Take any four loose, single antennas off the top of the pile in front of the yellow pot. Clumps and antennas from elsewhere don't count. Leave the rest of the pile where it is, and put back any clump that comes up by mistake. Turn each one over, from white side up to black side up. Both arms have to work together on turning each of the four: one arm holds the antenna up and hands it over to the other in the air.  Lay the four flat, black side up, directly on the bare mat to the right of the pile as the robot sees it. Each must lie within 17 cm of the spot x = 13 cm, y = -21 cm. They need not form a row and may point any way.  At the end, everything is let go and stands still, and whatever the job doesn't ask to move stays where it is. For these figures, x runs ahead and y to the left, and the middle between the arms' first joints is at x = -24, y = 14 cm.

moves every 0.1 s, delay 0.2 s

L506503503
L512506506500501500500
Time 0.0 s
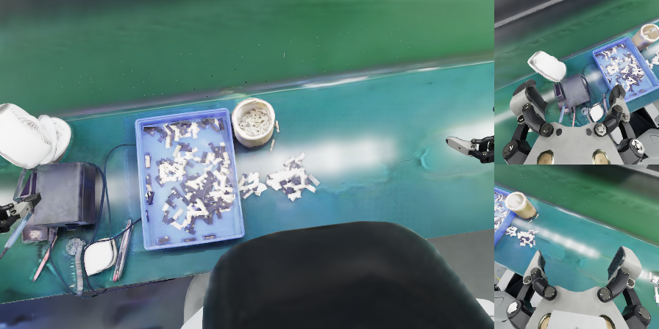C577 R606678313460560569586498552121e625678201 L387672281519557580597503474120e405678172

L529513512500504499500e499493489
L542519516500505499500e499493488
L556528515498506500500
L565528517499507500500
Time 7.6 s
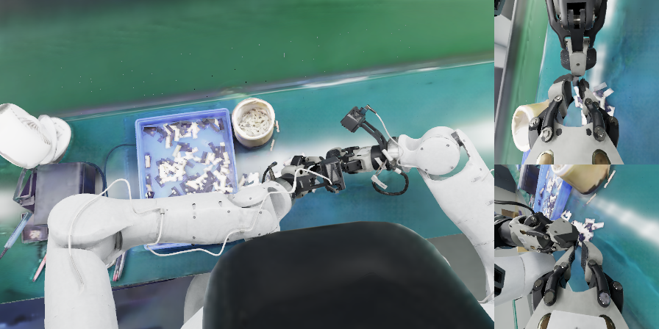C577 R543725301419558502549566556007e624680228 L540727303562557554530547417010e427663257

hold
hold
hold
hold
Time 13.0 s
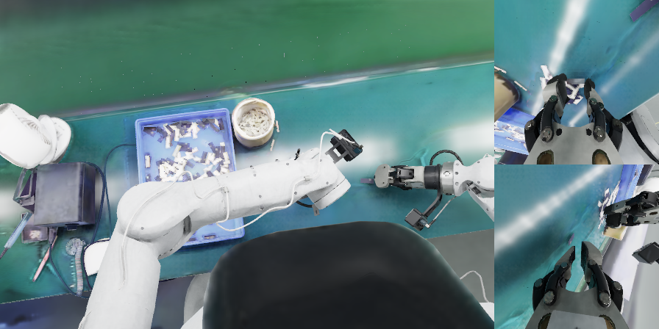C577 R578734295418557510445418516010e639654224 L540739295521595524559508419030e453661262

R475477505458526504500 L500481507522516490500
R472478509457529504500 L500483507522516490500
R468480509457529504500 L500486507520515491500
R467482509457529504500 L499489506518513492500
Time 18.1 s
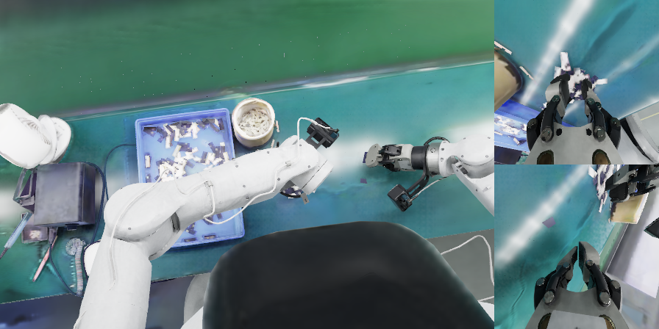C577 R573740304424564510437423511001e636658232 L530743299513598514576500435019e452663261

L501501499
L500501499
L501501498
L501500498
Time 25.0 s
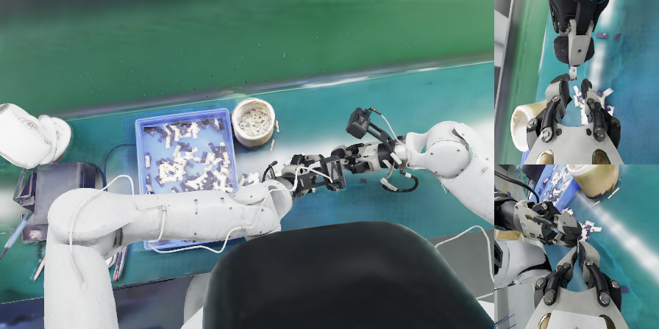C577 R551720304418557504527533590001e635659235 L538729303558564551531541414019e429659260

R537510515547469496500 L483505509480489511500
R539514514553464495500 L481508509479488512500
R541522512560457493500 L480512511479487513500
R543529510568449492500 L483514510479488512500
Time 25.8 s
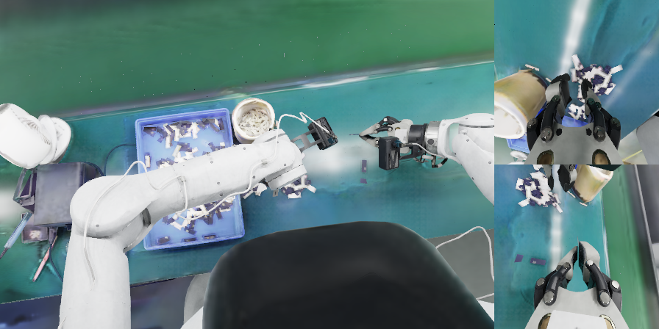C577 R567725322418552523480436574001e634660236 L524739306521596516549504413019e442657264

R516541475542457486500e491515507 L497510501494497503500
R510528483524474491500e494510504 L499506501
R504511496507493497500 L500503500
R502501502
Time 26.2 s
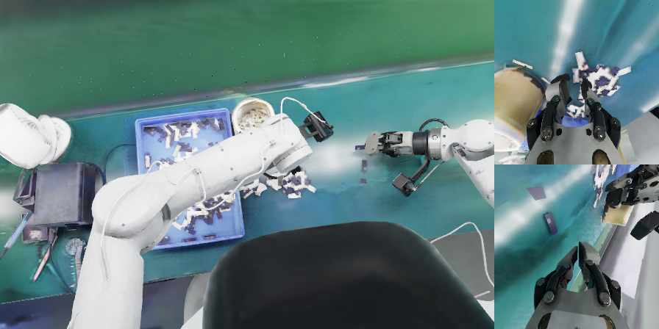C577 R572738314418557509444418507001e631664238 L522743307516598509553499415019e448658264

R502501502
R502501501
R502500501
R502500501
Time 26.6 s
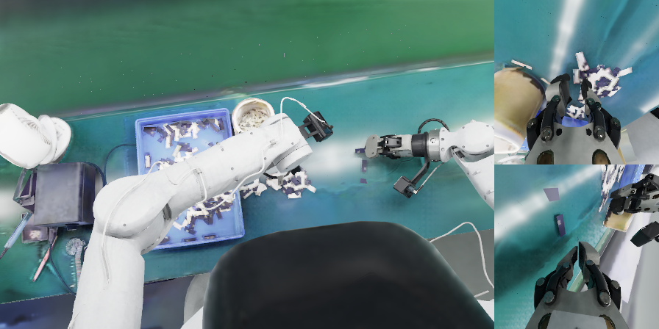C577 R573738315418557510443418506001e631665238 L523743307516598509554499416019e448659263

R502500501
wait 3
R500503500 L500503499
R500505500 L500505499
R499506500 L499507499
R499506499 L499506500
R499504499 L499505501
R499503499 L500503501
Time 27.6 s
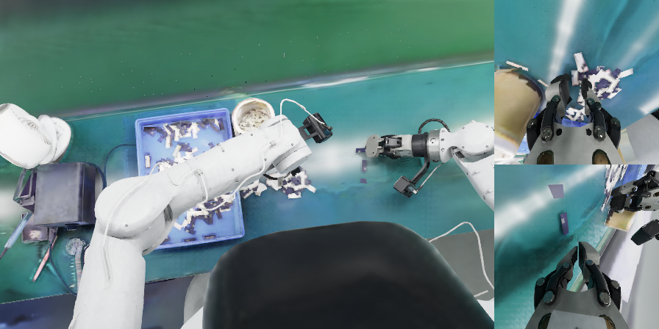C577 R573740315419557510443418506001e630666238 L523745306516598509554499416019e449659263

R499502499500500500514 L499501501500500501487
R499501499499500500510 L499501500500500501487
R499501499499500500506 L498501501501499500494
R499501499
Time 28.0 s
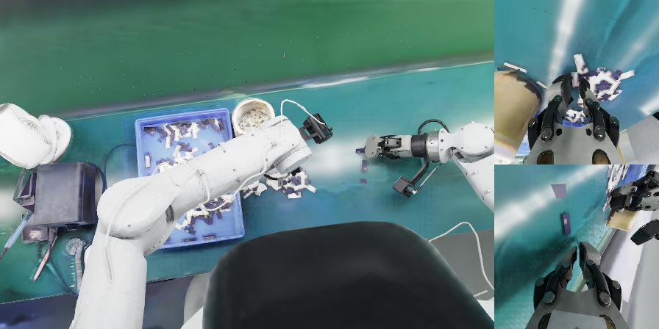C577 R573741315419557510443418506010e630666239 L523746306516598509554499416010e449660263

R498500499
hold
hold
hold
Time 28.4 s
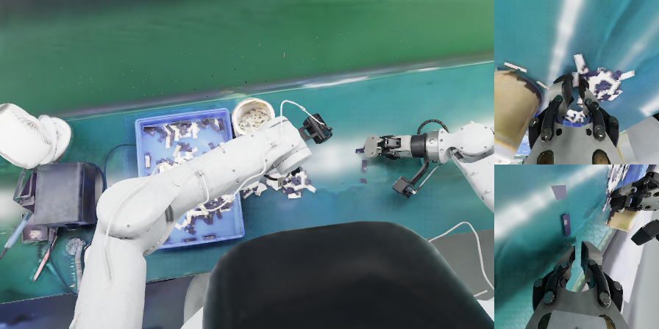C577 R573741315419557510443418506010e630666239 L523746306516598509554499416010e449660263

hold
R503497499 L499497500
R507494499 L499494500
R509485495495503501500 L503485500503502499500
R508476492490507501500 L508478500506504496500
R499473489476516502500 L512475499512507492500
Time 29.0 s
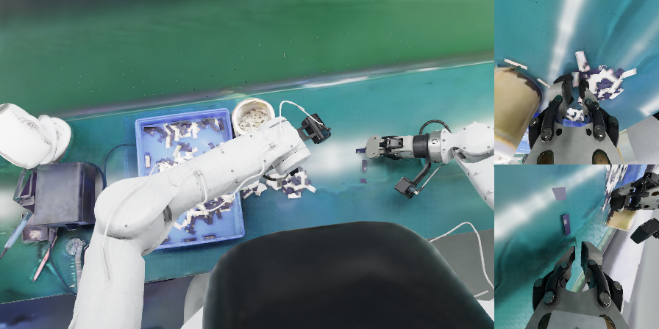C577 R575738314418557510444418511010e632664237 L522744306516598511554501416010e446659263

R490473487464523504500 L515476498517509490500
R482475486459526504500 L518478493519511489500
R480478487456528503500 L521481491520512488500
R475480487455529504500 L520485490520512488500
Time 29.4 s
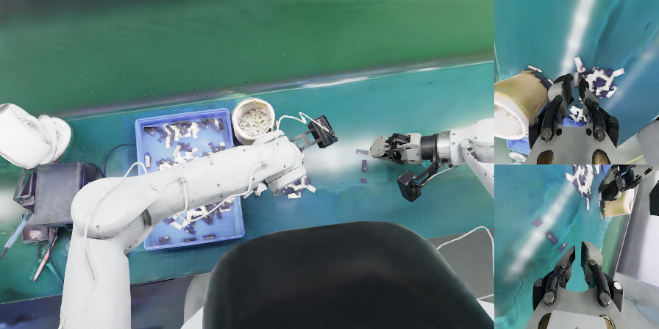C577 R571726309419558508465440572010e636656234 L529734307533588533543517412010e437658262

R473482487456529504500 L520488489519512489500
R471486487455529503500 L518491490518511490500
R468489486449531503500 L516492491517510490500e488513489
R464492483442535504500 L512495492513508492500e491513490
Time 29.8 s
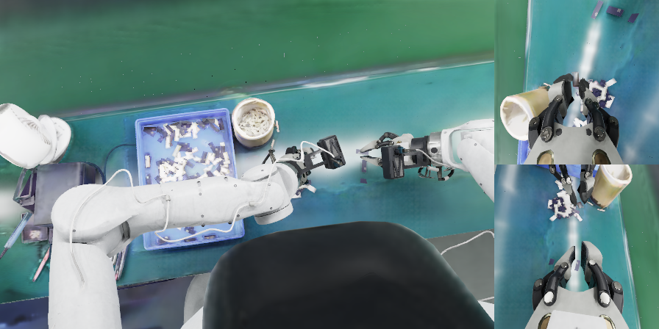C577 R563721307419557509498481598010e638653233 L536729305550571549535535413010e430660260

R460495479433539505500 L509497493509506493500
R460499476430538505500 L507497496507504495500
R461502471429536506500e493514510 L504498497504503498500
R466502468440526506500e493514509 L504498498
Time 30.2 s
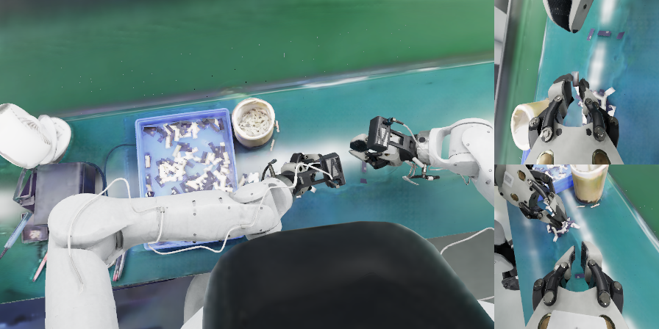C577 R556720310420558515533522592010e637654234 L539727304561558554531546417010e427663257

R473501470455516506500e494512507 L503498499
R484499482477506504500 L502498499
R495499497496501501500 L502498499
L502497500
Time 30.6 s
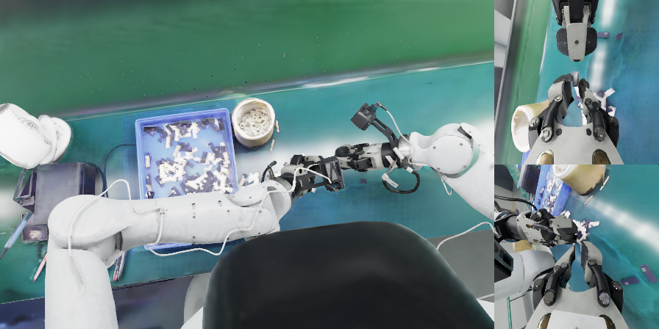C577 R547721301418558502549567556010e635657236 L540727303562557554530547417010e427664257

L502498500
L502498499
L501499499
hold
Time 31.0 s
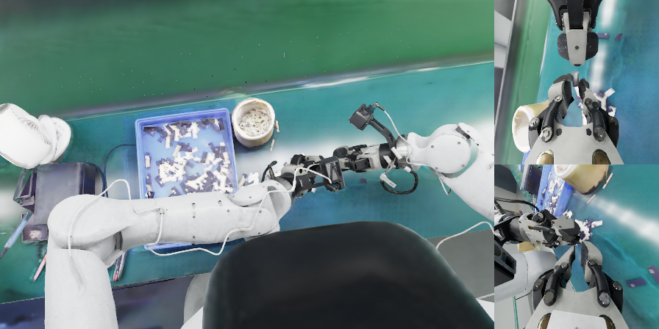C577 R547721301418557502549567556010e635657236 L540727303562557554529547417010e427664257

R497503500
R493506500
R489508500
R488508500
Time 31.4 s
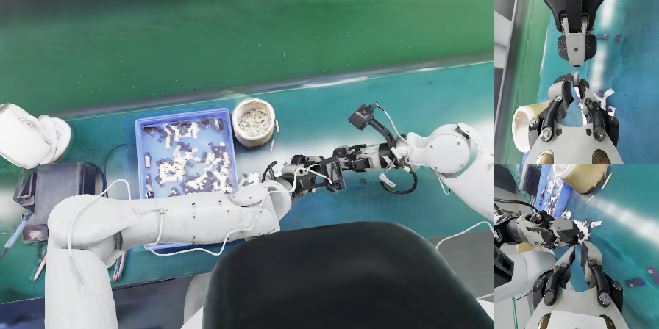C577 R545723302419558503549566557010e634659237 L540727303562556554529547417010e427664257

R491505500
R494503500
R496501500500499501491
R497500499500499501491
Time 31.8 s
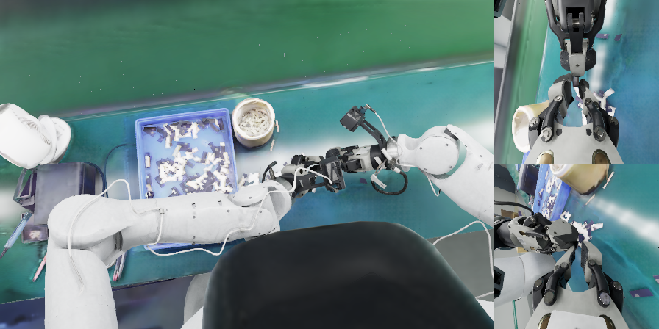C577 R543725302419558503550566556010e633661238 L540727303562557554529547417010e427664257

hold
hold
hold
hold
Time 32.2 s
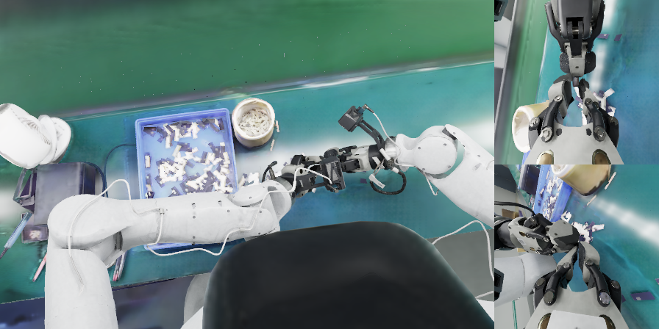C577 R542725302418558502548566557001e633661238 L540727303562557554529547417010e427664257

L501500500500500499509
R500500500 L501500500500500499509
R506496501505497500500 L497498499500500500507
R512492502510493500500 L493497499
R523491507525484499500 L485492497500499500511
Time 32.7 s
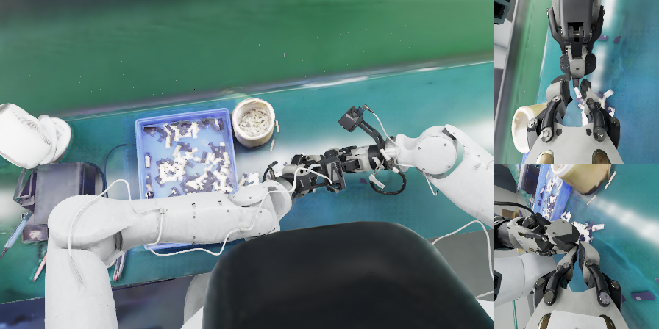C577 R543724302418557502547565560001e633660237 L540726303563556554529547417018e426663256

R530491513537476498500 L479489495500499500510
R535497518542473497500 L471484493500500500529
R534500521545472498500 L466480491500500500524
R532506522547469498500 L463478490500500501537
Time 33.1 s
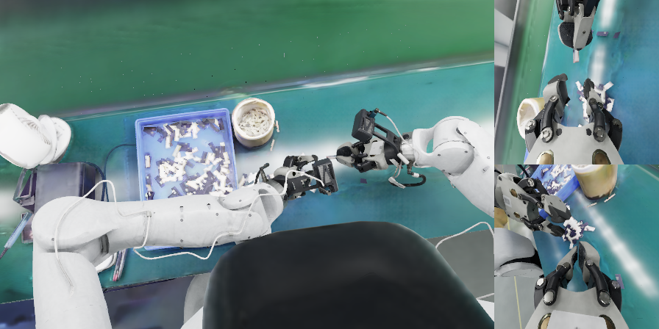C577 R553721306419558504523526594001e635658237 L533722301563556554530546417037e418660254

R535510523553463496500 L464477489500500501526
R537517523560456495500 L466479490500500500537e466489476
R539525521568448493500e488511519 L468481490500500500525e468492474
R537534513574440489500e485514521 L474485492500499500536
